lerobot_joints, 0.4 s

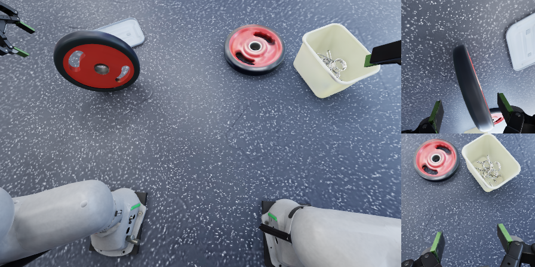R joints -4 -64 -8 -160 -4 127 -6, 350 -371 414, 51 -1 -86, -1 -100 1, 87. L joints 20 5 17 -111 -21 109 -49, 488 579 301, 13 -31 -94, 99 12 9, 88. Camera 70 -12 717, 33 5 -94, 7 -100 -3
{"right_j1.pos": -3.8, "right_j2.pos": -63.9, "right_j3.pos": -8.2, "right_j4.pos": -160.1, "right_j5.pos": -3.8, "right_j6.pos": 127.0, "right_j7.pos": -6.3, "right_grip.pos": 100, "left_j1.pos": 20.5, "left_j2.pos": 5.1, "left_j3.pos": 17.1, "left_j4.pos": -110.5, "left_j5.pos": -21.3, "left_j6.pos": 108.7, "left_j7.pos": -48.9, "left_grip.pos": 100}

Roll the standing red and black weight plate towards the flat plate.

{"right_j1.pos": -3.8, "right_j2.pos": -63.9, "right_j3.pos": -8.2, "right_j4.pos": -160.1, "right_j5.pos": -3.8, "right_j6.pos": 127.0, "right_j7.pos": -6.3, "right_grip.pos": 100, "left_j1.pos": 21.1, "left_j2.pos": 7.6, "left_j3.pos": 17.7, "left_j4.pos": -109.0, "left_j5.pos": -24.5, "left_j6.pos": 106.9, "left_j7.pos": -55.7, "left_grip.pos": 100}
